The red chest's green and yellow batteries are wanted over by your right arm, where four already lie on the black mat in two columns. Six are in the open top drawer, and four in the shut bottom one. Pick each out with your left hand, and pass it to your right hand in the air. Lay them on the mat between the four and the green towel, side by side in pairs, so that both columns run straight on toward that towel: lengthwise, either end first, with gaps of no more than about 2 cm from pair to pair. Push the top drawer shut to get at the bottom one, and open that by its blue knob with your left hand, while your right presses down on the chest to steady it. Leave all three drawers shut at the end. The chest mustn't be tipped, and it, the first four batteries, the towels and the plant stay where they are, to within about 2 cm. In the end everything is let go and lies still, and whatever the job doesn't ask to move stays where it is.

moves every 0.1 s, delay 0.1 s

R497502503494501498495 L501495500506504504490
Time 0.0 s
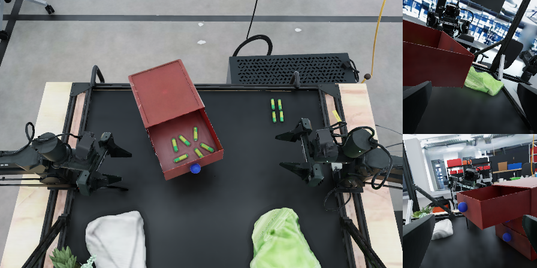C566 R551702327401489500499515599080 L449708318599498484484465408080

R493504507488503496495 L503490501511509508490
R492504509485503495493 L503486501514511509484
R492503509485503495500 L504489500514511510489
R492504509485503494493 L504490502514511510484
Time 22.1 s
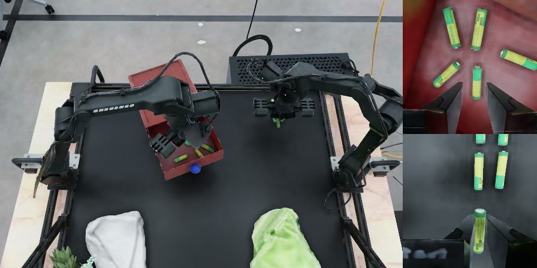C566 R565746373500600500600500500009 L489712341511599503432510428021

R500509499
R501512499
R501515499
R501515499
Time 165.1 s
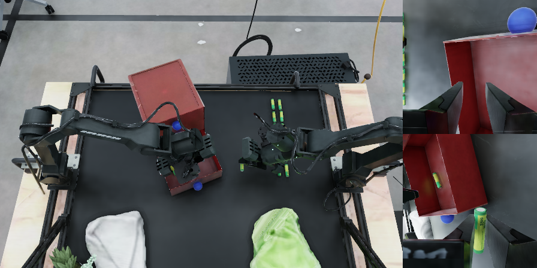C566 R531739331426568501568574499009 L498736332549586510416550479021

R514506496500500491491 L492505499497496507500
R514506496500500490491 L492506499497496507500
R513505495500500490491 L492504500498496507500
R513505496500500491491 L492505500498496507500
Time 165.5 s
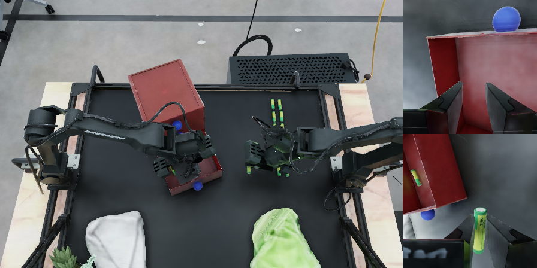C566 R537741330438578501578562500009 L495739332539592510413540472021

R513505496500500491491 L492505499497496507500
R513505496500500491491 L492505499497496507500
R513505496500500491491 L492505499497496507500
R514506496500500491491 L492505499497496507500
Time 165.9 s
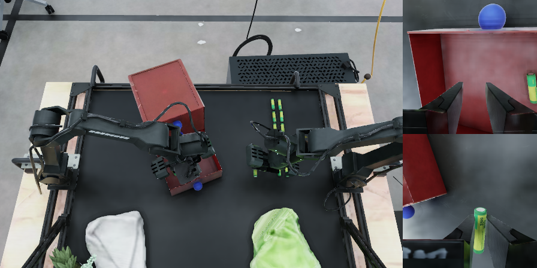C566 R542743328446584501584554500009 L492740331530595509411531467021

R514505495500500491491 L492505499497495507500
R514505495500500490491 L491505499497495508500
R513505496500499490491 L492505499497496507500
R513506496500500490491 L492504499497497507500
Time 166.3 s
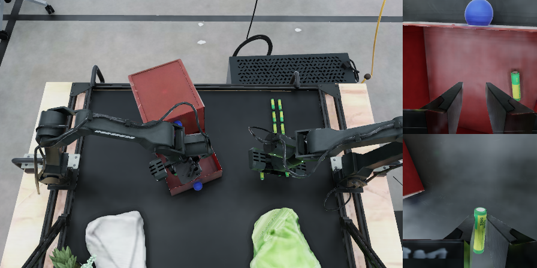C566 R548745326459591500591541499009 L488742331518598506411519459021

R514506496500500491491 L491505498497497507500
R514506495500499490491 L492505499498496507500
R513505496499500491491 L492505499498495507500
R513505496500500491491 L492505499497496507500
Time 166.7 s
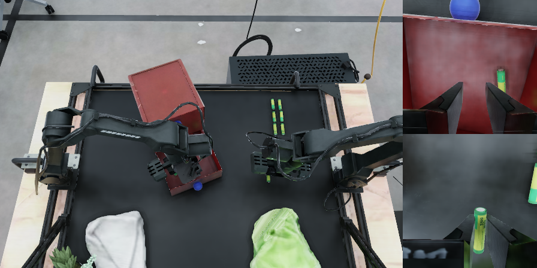C566 R553747324472596500596528500009 L485744330508600504412509454021

R514506496500500490491 L492504499497496507500
R514505495500499490491 L492505499497496507500
R514505496500499491491 L491505499497496507500
R508503497500500495491 L495503500498498504500
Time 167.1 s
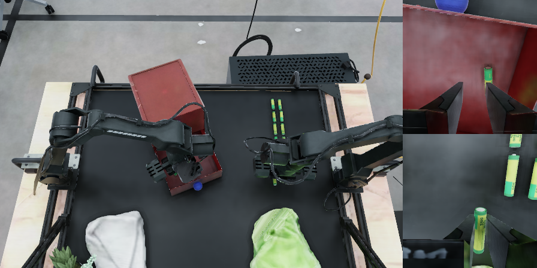C566 R558749323483599500599517500009 L482746330500600501414500450021

R507503497500500495491 L496502499499498504500
R508503497500500494491 L495503499499497505500
R509503498500500494491 L495503500498497505500
R506505499500500496491 L497502499498498503496
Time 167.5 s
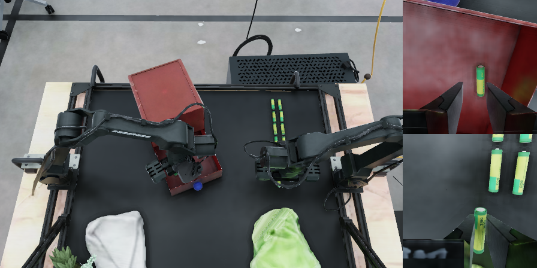C566 R562750322492600500600508500009 L479747330492600499416492446021

R503507499 L499501500
R503508499500500498491 L498501500
R503508499 L498501500500500501500
R502507499500500498491 L499500499500499502500
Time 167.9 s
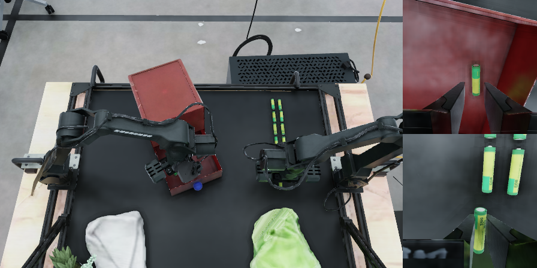C566 R563753322494600500600506500009 L479747330491600498417491446017

R502506499 L499500500
R502505500
R502506500500499498491 L498501500
R501505499 L499501500499500501500
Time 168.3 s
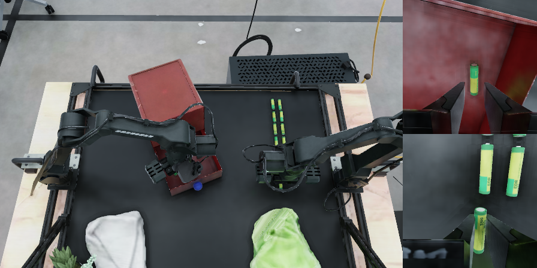C566 R564755321496600500600504500009 L479748330489599498417490445017

R501505499
R501505499 L499500500
R502505500500500499491 L498500500500499501500
R502505500 L498501500
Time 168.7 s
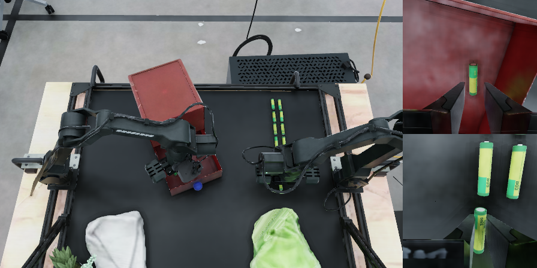C566 R564757321497600500600503500009 L478748330488599497418489444017

R502505499500500498491
R502505499
R501505499 L499500500499499501500
R501503500
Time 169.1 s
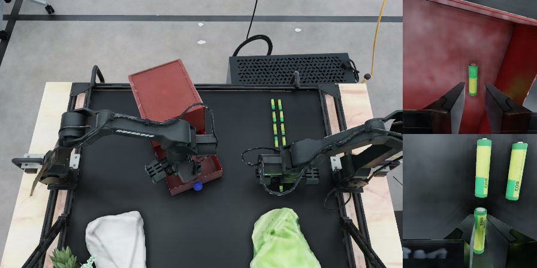C566 R565759321499600500600501501009 L478748330488599497418488444017

hold
hold
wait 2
R501501500500500499514 L500505500
R500501500500500499510 L500510500
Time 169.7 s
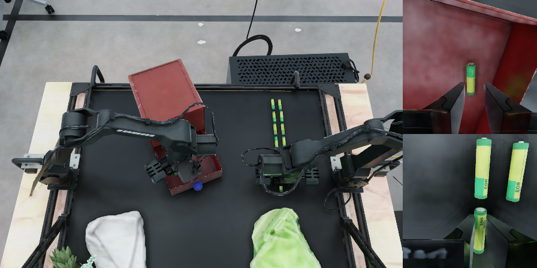C566 R565759321499600500600501501010 L478748330487599496418487444017

R500494500500500500507 L499514500
R501488500 L500513499501499500500
R500485500 L500513499
R497486501 L499513500
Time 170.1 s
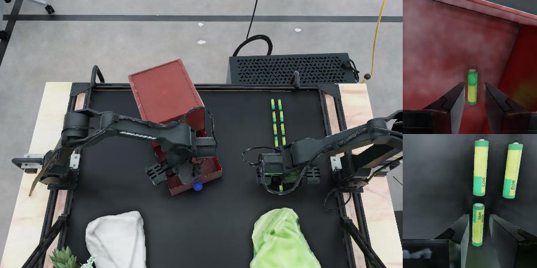C566 R565756321500600500600500501019 L478753329487599496419487443017

R494487501500500502500 L499513501
R490489503500500506500 L500510500
R488491504500500510500 L500508500
R487493505500500511500 L499505500
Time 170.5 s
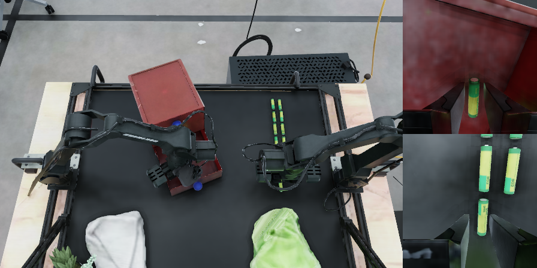C566 R563752322494600500600506500019 L478757329487599496419487443017

R487494505500500510500 L499503500
R486494505500500510500 L499501500500500501483
R486494505500500510500 L499501501500500501483
R487494505500500510500 L500501500500500500492
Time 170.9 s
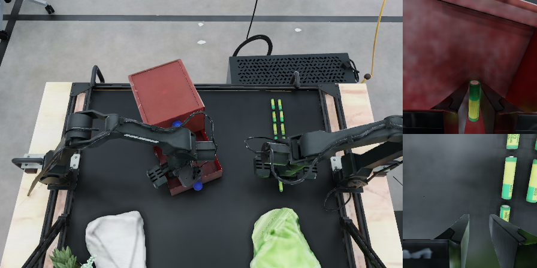C566 R557750324480598500598520500019 L478758329487599496419487443009

R487494505500500510500 L500501501500500500492
R487494505500500510500 L499500501500500501492
R486494505500500510500 L502495501502503495492
R486494505500500510500 L505490502504506489492
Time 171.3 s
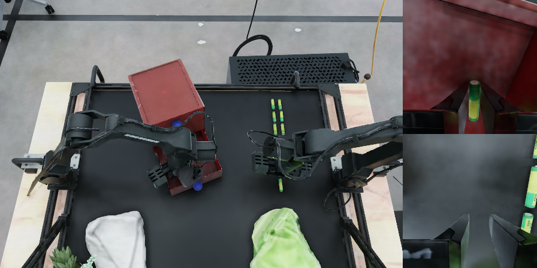C566 R552748326467594500594533499019 L477758329488599496419488443009

R487494505500499510500 L509488503504508487492
R487494505500499510500 L510489503504507489492
R486494505500500510500 L509489503504506490492
R486494505500500510500 L510489503503505491492
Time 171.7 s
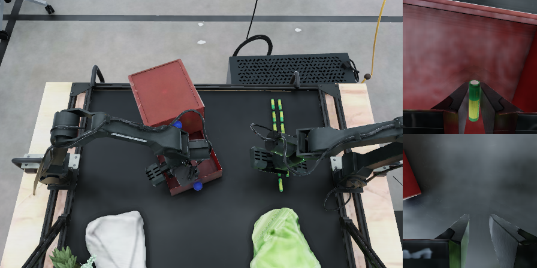C566 R546745328453588500588547500019 L481753330505600502413506451009

R486493505500500510500 L511490503503505492492
R486493505500500511500 L511490503503505492492
R487494505501500510500 L511491503503504493492
R488495505500500510500 L511491503503505492492
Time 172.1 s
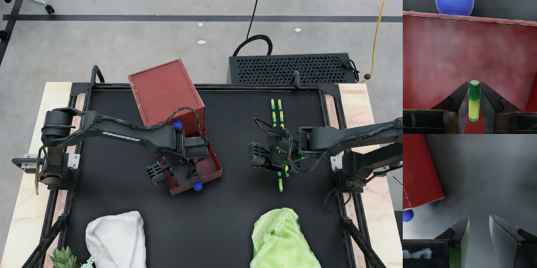C566 R541744330442582501582558499019 L485750331515599504411515457009

R487494505500500510500 L512491504503505491492
R487494504500500510500 L512491504504506490492
R487494504501499510500 L512490503504506490492
R487494505501500510500 L511491503504506490492
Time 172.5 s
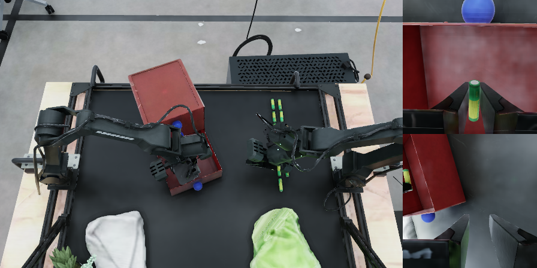C566 R536741333430572501572570500019 L491746332530595507411530466009

R487494505500500509500 L511491503503505491492
R487494505500500510500 L511491503503505491492
R487494505500499510500 L512490504504506490492
R487494504500500510500 L512491503504506490492
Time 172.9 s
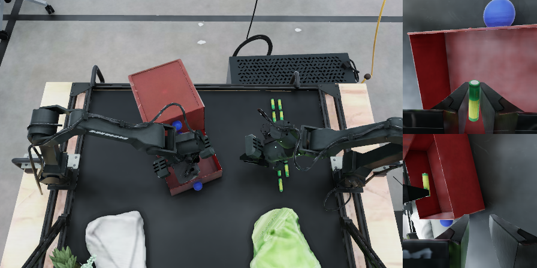C566 R530739335421561502561579500019 L495743333543590508414543474009

R487493504500500510500 L512490503504506490492
R487494505500500510500 L511490503503505490492
R487494506500500509500 L511491503503505491492
R492497502500500506500 L507495501502503495492
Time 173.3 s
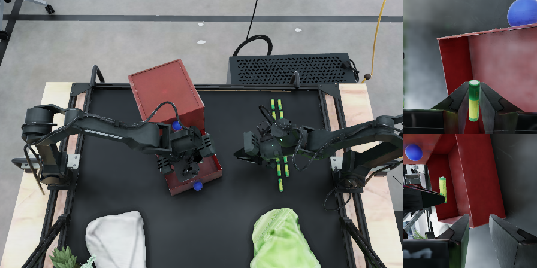C566 R526737337414552502552586500019 L500740334554584508418554482009

R493496502500500506504 L507494501502504494492
R491494504500500508500 L509492502503505492492
R488491505500500509500 L512490503504506490492
R488491504500499509500 L511490503504506490492
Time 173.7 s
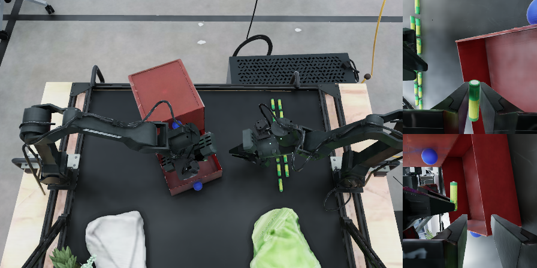C566 R521735338409541502541591501022 L504736335564577507424564490009

R488491504500500510500 L511491503503506490492
R489491504500500510500 L511490502503506491492
R489490504500500510500 L511490502504505491492
R489491504500500509500 L511490502504506491492
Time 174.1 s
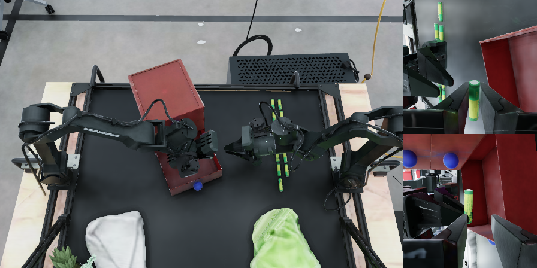C566 R517732340405530502530595500022 L508733336573568504432573497009

R493494503500500505500 L507495502502504494492
R497497501 L502498501
hold
hold
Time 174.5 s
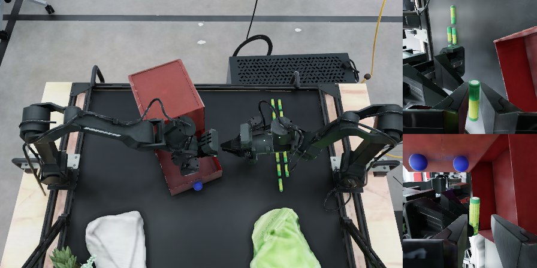C566 R515730341403525502525597500022 L511731336578563502437578502009

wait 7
R495502499
R489502499
R485503500
R490501501
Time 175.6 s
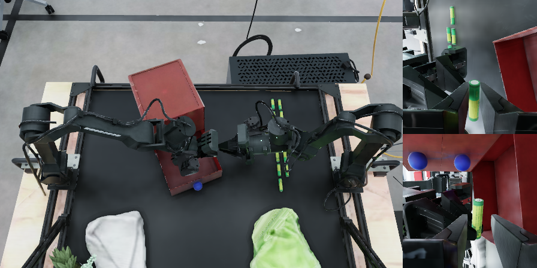C566 R512730340403525501525597501022 L510731336578563502437578502009

R494501500499500501500
R494501500
R495501500
R497501500
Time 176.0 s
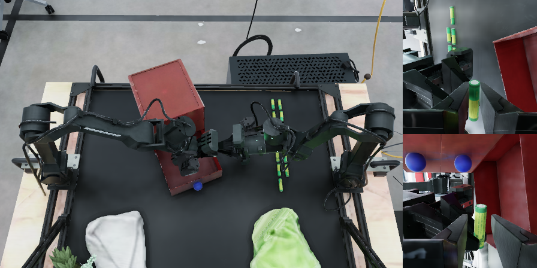C566 R509731340403524501524597499022 L510731336578563502437578502009

R499501501500501500477
R499500500500500500477
R500500500500500500489
R500499500500500500491
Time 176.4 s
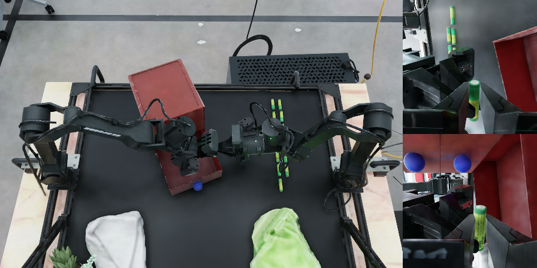C566 R509731340403524502524597499009 L510731336578563502437577502009

R500500500500500500491
R500500500500500500491
L500501500500500500514
L500500500500500500513
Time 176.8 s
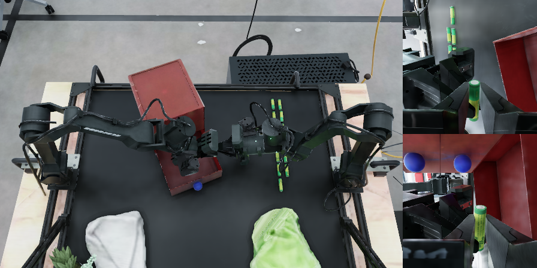C566 R509731340403524502524597499009 L510731336578563502437578502011

L498498500500500500510
R502500500 L496498500
R507502499500500496491 L495498498501498501500
R512505496500500492491 L496498495502497502500
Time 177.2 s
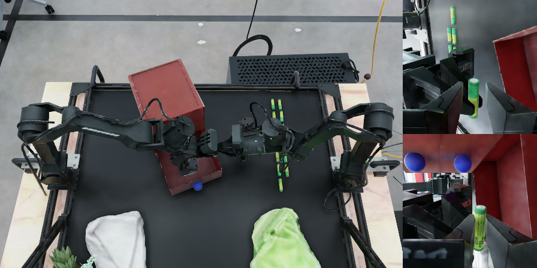C566 R509731340403524502524597499009 L510731336578563503437578502021

R514506496500500491491 L496499494502496503500
R513507496500500492491 L496499494501496502500
R512506496500500492491 L497500494501496502506
R513506496500500491491 L498501493502496502506
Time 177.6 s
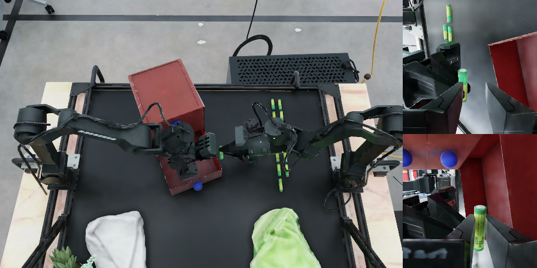C566 R515733339406535501535594499009 L508730334575565508434575500022

R514505496500500491491 L498502493503496503500
R513506496500500492491 L499502493502496503500
R513506496500500492491 L499502493502495503500
R514506495500500492491 L499502493502495503500
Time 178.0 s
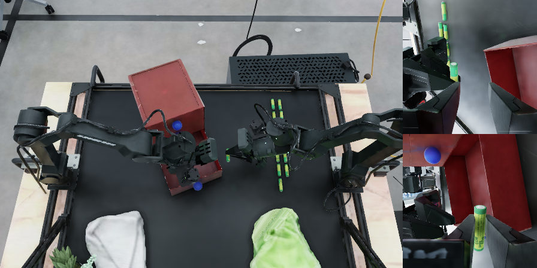C566 R520735337411546501546589499009 L507731331572568515432573499026

R514506496500500491491 L499502492502495503500
R513505496500500492491 L499502493502496503500
R513504496500500492491 L498502493502496502507
R513505496500500492491 L498502493502496503507
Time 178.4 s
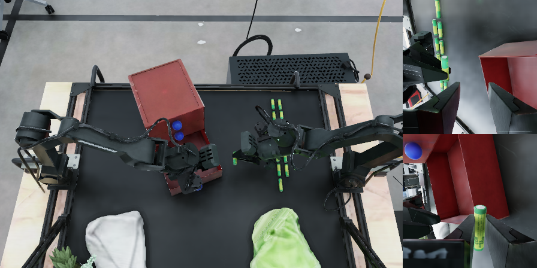C566 R525737335417556501556583499009 L507732328568570521429570497028

R514505496500500491491 L499502493502495503500
R513505496500500492491 L499501493502496503500
R513505496500500492491 L498503493502496503500
R513505496500500492491 L499501492502496502500
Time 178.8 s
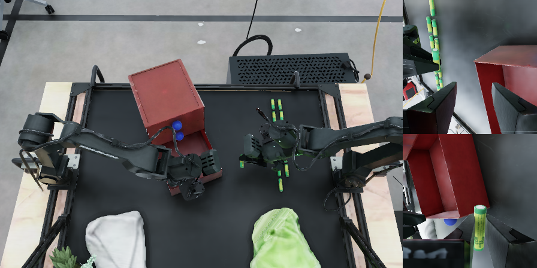C566 R531739333424565501565576499009 L506732325564572527426567495033

R513505496500499492491 L498502492502495503500
R513505495500499492491 L498502493502495503500
R513504496500500492491 L498503494503495503507
R513504496501500492491 L498503493503495503507
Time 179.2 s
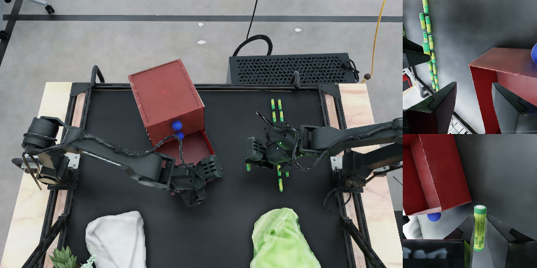C566 R537740331433574500574567499009 L505733322559573535424565493035

R514505496500500492491 L498503492502495503500
R513505496500500492491 L498503493502496503500
R513505496500500492491 L498503494502495503500
R513505496500500492491 L498503495503495503500
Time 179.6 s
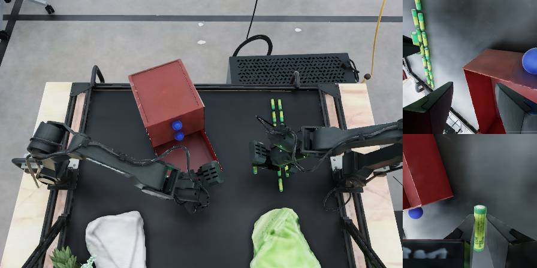C566 R542742330440580500580560500009 L504734319554574540422562490039

R514505496500500491491 L497505494503495504500
R513504496500500492491 L497505494503495504500
R513505496500500492491 L497504494502494503507
R514505496500500492491 L497504495503494503507
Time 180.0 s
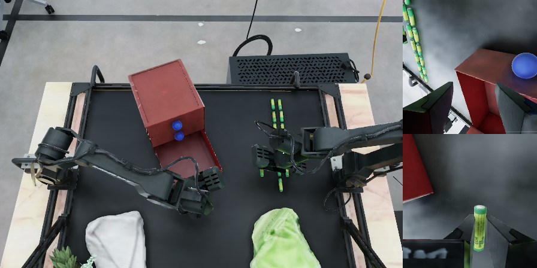C566 R547744328450587500587550500009 L503736317547575547420559487041

R514504496500500492491 L497505495503494504500
R513504496500500492491 L497505495503495504500
R513505496500500492491 L496505496503494504500
R513505496500500492491 L496505496503493504500
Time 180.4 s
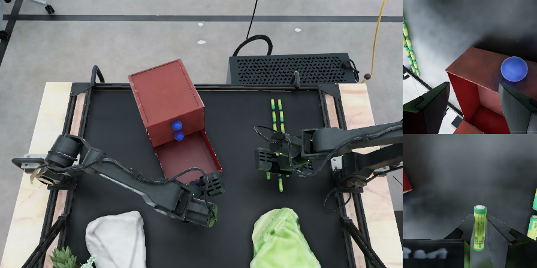C566 R553745327460592500592540500009 L502738315539575554418555484046

R514505496500500491491 L496506496503493504500
R513504496500500492491 L496505497503493504500
R514504496500500492491 L495506497504494505500
R514505496500500492491 L496507498504493505500
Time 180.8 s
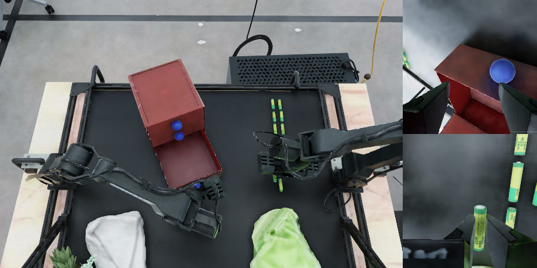C566 R559747325472596500596528500009 L500740314528573562417551478046

R514505496500500491491 L496507498504493504500
R513505496500500492491 L495506498503493504500
R513504496500500492491 L495506498503494504500
R514505496500500492491 L495506499503494504500
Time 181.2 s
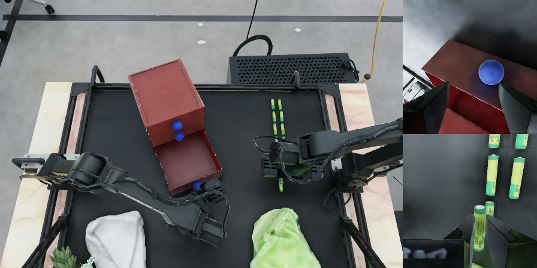C566 R563749323481598500598519500009 L499743313519572567416548473046

R513505496500500492491 L496506499503495504500
R512504496500500493491 L496506499503495503500
R508502497500500495491 L497504499502496502500
R505505499500500496491 L498503500501498502500
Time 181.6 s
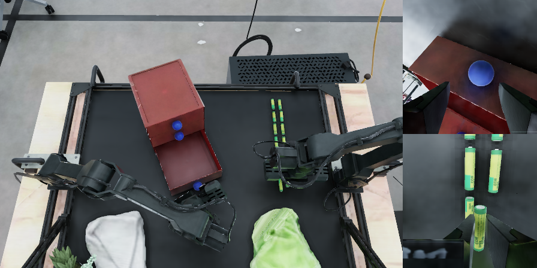C566 R568750322491600499600509500009 L497745313511569571416545469046

R503508499
R503508499500500498491 L499502500500499501500
R503508499
R502507500 L499501500501499501500
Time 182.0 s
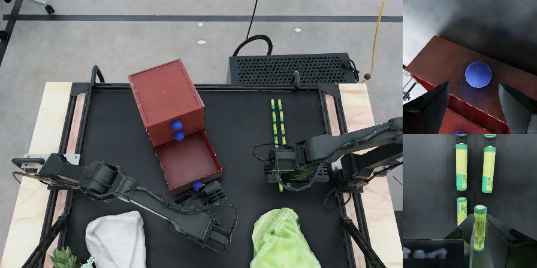C566 R569753321494600499600506500009 L496746313509569572416544468046

R502506500500500498491
R502505500 L499501500
R502505499 L499501500500499501500
R502505499 L499501500
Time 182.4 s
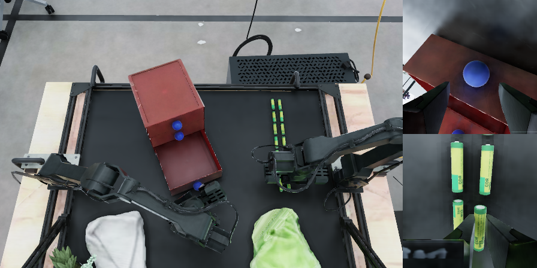C566 R570755321496600499600504500009 L496746313508568573416544468046

R502505500500500498491
R502506500
R502506499 L499501500501499500500
R502505499 L499502500
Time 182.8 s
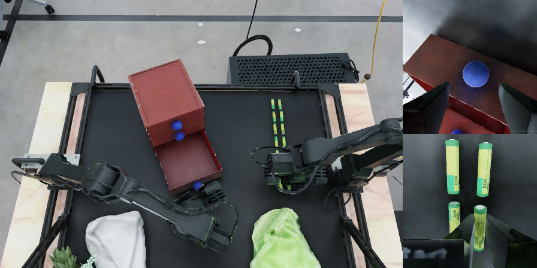C566 R571757321498600499600502500009 L496746313507568573416544467046

R502505500500500499491
R502505500 L500501500500499501500
R502505500500500498491
R502504500
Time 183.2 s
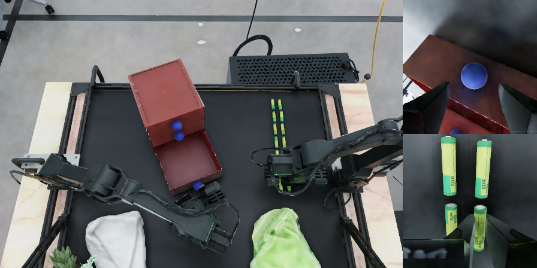C566 R571759321499600500600501501009 L496747313505568574416543466046

hold
hold
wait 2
R500500500500500500514 L500504505
R500501500500500500510 L500507508
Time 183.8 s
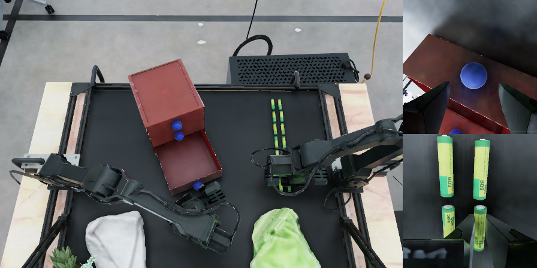C566 R572759321500600500600500501010 L496747313505568574416543466046

R500495500500500500507 L498508512
R501488500 L497506514
R500485500 L497505514
R501486500 L497505513
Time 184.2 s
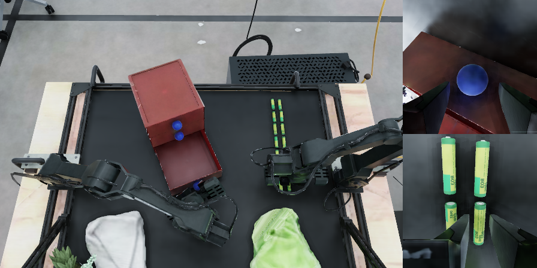C566 R571757321500600500600500501019 L495750318505568573416543466046

R501486500500500502504 L496503513
R501485500500500504500 L495501514
R501485499500500505500 L494500515
R501486499500500504500 L494500514
